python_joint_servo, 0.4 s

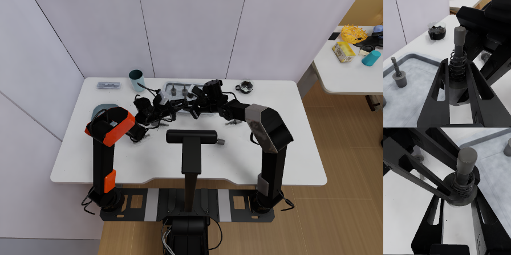R joints 35 111 -74 -3 23 -19, 366 10 134, 36 76 -54, 90 -43 0, 25. L joints -31 115 -40 -81 -35 0, 365 11 161, 42 -91 0, -91 -42 0, 17. Camera -163 -8 873, 49 -1 -87, 1 -100 2
right.servo_j([0.618, 1.934, -1.290, -0.061, 0.401, -0.327])
right.gripper.move(0.025)
left.servo_j([-0.545, 2.003, -0.691, -1.417, -0.618, -0.001])
left.gripper.move(0.017)

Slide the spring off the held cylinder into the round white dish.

right.servo_j([0.618, 1.934, -1.289, -0.064, 0.402, -0.328])
right.gripper.move(0.014)
left.servo_j([-0.549, 1.901, -0.775, -1.224, -0.613, 0.004])
left.gripper.move(0.007)
